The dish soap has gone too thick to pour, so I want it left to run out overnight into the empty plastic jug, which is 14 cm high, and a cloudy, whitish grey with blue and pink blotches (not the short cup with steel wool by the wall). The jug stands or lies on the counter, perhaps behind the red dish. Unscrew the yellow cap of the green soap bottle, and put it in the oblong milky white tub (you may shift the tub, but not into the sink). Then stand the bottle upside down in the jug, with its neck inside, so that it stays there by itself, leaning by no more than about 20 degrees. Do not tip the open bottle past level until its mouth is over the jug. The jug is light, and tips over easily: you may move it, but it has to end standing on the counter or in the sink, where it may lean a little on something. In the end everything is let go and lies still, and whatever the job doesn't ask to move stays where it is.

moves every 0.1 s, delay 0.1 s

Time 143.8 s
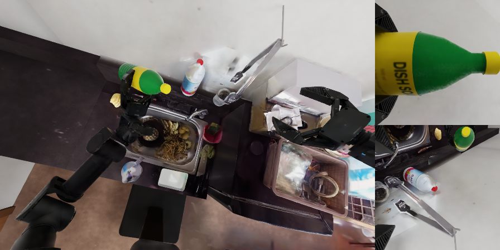C573 R568580295454557568562465570103e623566176 L480616330527452583574566514084e411647208

R399518522501487496500e478486558
R404519512501488497500e475489553
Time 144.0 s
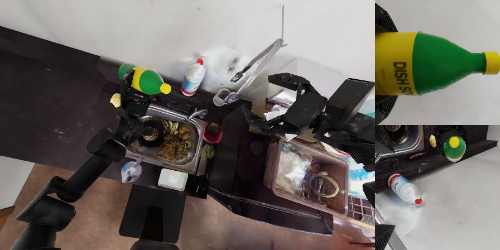C573 R547583300450558565555463575103e619563188 L480616330527452583574566514084e411647208

R411520504500489497500e473491547
R421519498500490497500e473493541
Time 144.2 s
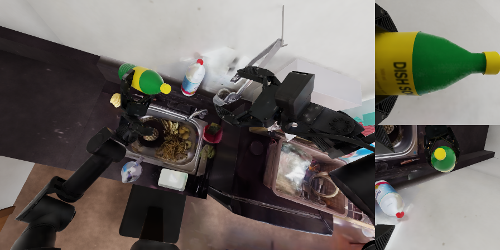C573 R529587302447558561548461579103e614561198 L480616330527452583574566514084e411647208

R433517495500491498500e475495533
R446515494500493499500e479497525
